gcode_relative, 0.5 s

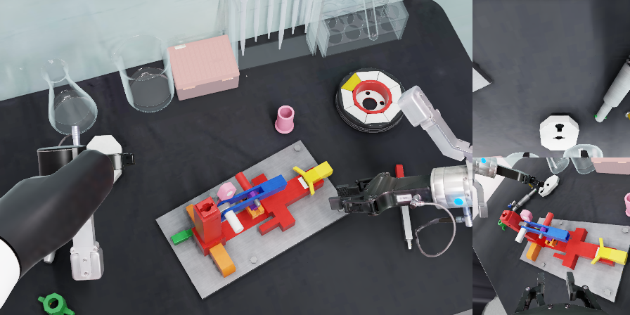R 441 -158 141, 31 81 -49, 61 -57 -55, 30. L 617 191 68, 48 -10 -87, 16 99 -3, 69. Camera 93 86 1089, 42 -10 -90, -23 -97 0

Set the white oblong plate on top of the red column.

T1 G91 G1 X-0.9 Y0.1 Z0.3 A0.0 B0.0 C0.0 S28.4
T2 G91 G1 X11.5 Y3.9 Z-19.1 A0.9 B-0.9 C-0.4 S69.4
